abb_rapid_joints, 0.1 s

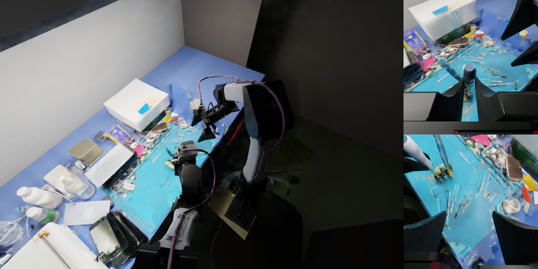R joints -41 103 65 -59 -62 -98, 307 -333 85, 54 70 -47, 79 -61 0, 86. L joints -64 116 56 51 -26 3, 297 -203 102, 78 -61 -14, -63 -77 -12, 18. Camera 56 9 703, 30 -46 -83, -84 -54 0
T_ROB_R: MoveAbsJ [-41.2,103.1,65.0,-58.7,-61.6,-97.7], vmax, fine, tool0;
T_ROB_R: g_MoveTo 86.5;
T_ROB_L: MoveAbsJ [-64.3,115.9,55.9,50.9,-25.8,3.2], vmax, fine, tool0;
T_ROB_L: g_MoveTo 18.3;

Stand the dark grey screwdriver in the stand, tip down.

T_ROB_R: g_MoveTo 86.8;
T_ROB_L: MoveAbsJ [-62.4,114.6,53.0,52.0,-23.4,-0.7], vmax, fine, tool0;
T_ROB_L: g_MoveTo 0.0;
